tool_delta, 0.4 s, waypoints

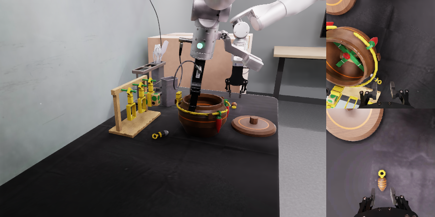R 298 307 932, -5 98 -17, -96 0 28, 33. L 78 227 613, -11 98 15, -12 14 -98, 30. Camera 364, -1 37 93, 100 2 0

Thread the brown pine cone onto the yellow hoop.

R500500500500500500501 L439476547496502450499
